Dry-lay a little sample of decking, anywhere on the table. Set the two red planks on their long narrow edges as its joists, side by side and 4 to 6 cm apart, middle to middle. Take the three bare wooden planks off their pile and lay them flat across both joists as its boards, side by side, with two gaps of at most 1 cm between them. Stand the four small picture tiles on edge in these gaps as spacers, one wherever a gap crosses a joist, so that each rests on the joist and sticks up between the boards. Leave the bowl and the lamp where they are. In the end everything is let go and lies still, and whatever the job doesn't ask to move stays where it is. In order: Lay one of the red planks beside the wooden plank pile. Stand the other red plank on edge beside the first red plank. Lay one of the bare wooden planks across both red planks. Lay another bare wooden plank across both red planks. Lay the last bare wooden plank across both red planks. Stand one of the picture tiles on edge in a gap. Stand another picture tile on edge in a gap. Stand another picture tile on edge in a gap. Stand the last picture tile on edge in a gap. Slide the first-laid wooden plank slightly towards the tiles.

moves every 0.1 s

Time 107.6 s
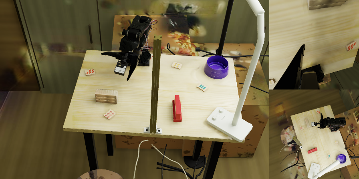C547 R487738481482586452405498532115

R501495498500496501500
R501491496502492503500
R503490492504484506500
R504491488506478508500
R506493485507473510500
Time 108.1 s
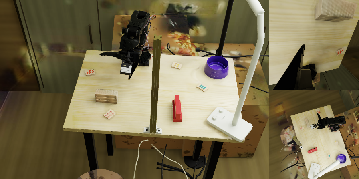C547 R489733476486586452401488506115

R507495484508469511500
R509496483508467512500
R510497483507467512500
R511498483506467512460
R512498483506468511460
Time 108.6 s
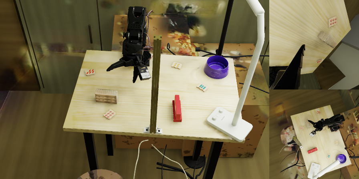C547 R494730467495589455420469448096

R513499484505467511460
R515499484505466511460
R516500486505466511460
R516501487505466511465
R518502488505466511480
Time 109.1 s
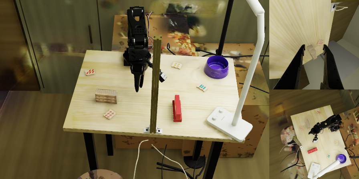C547 R502728460501591459468461413035

R518501487504466510492
R520501488504466510500
R520502489504466510500
R521502491503466510500
R522502491503466510500
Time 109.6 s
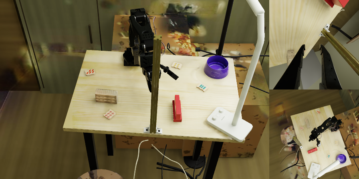C547 R514727453508594466539466415028

R523503492503466509500
R523503493502466509500
R524503494502465509500
R524503495502466509500
R525504496501466508500
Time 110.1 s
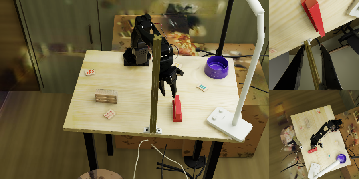C547 R527727450511595472587477456028

R525503496501467508500
R522504498501471507500
R519504499500475506500
R513504500501482505500
R508504499501488503500
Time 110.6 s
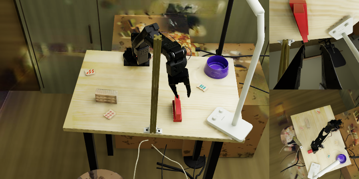C547 R537727449513596477599486499028

R503510500503494503500
R500515501504498503500
R498512501503499502500
R499506501
R499504500
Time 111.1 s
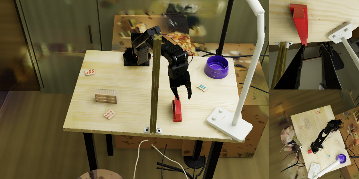C547 R538730449511597480599489501028

R499504500
R498504500
R499503500
R499502500
hold
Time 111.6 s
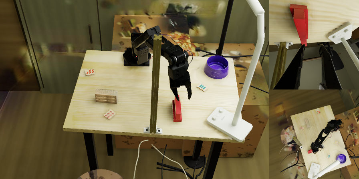C547 R538730449511598481599489502028

hold
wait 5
R493497499500503500500
R487495497499505500500
R487497498501504501500
R491497499503503502500
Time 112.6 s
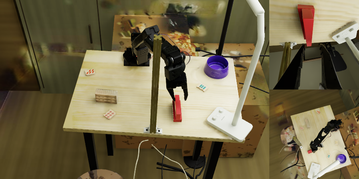C547 R535731449509598482600490499028

R496505500504502502500
R498511499503501501500
R498508500
R499502500
hold
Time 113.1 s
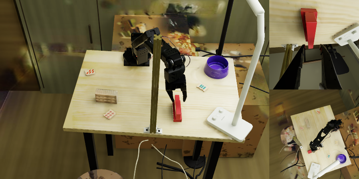C547 R534732449507599485600492497028

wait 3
R501502501500499500500
R503505502501498500500
R503507502
R502509501502499501500
R501508501
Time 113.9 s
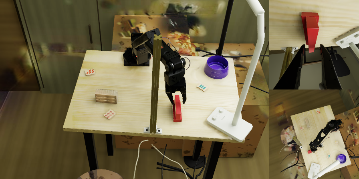C547 R534736449506599488600494497028

R501507501
R504500499498500499493
R507496499497500498493
R506496500497500498485
R504497500498500499486
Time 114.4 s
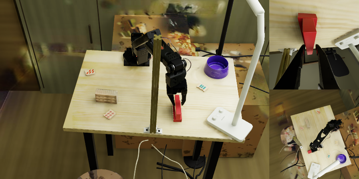C547 R535737449507599487600493498017

R502498500499500499488
R502498500499500499490
R502497500499500499494
R502497500499500500494
R502497500500500500494
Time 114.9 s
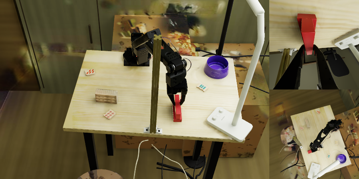C547 R535737449507599486600493498015

R500497501
R500493501
R499489501499500499490
R491488499497498499490
R481490500498496501490
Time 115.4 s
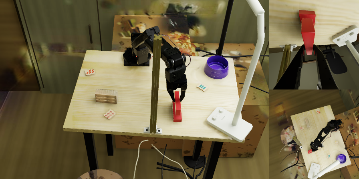C547 R534733450507599485600493500015

R468495502499498502490
R461496502499500502490
R451498503500502503490
R445500502500503504490
R447505498501503504490
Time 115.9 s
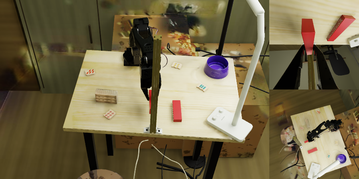C547 R511732450502599484600498501015

R452509494501502503490
R467513495501500502490
R479516497502498502490
R490514500503497501490
R495512502503500500490
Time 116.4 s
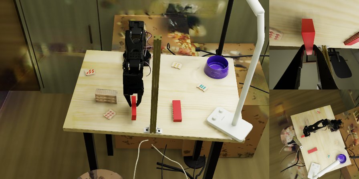C547 R498737448499599485600502503015

R498507502
R499503501
R499502500
R498502500
R498501501
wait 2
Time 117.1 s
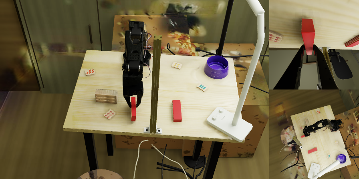C547 R498739448498599486600502502015

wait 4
R501504501
R501507501501500500490
R501505500
R500503500
R500501499499500500514
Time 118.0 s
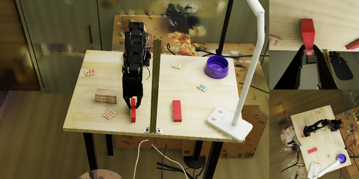C547 R498741449499599487600502502015

R501501500500500500510
R501501500500500500507
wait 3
R499496499
R498492498499501500500
R498488498
